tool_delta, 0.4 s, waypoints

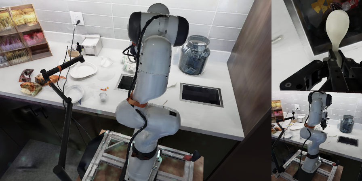R 90 793 982, 2 100 0, -83 1 56, 10. Camera 877, 0 71 71, 100 0 0

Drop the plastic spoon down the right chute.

R471336495499501524490
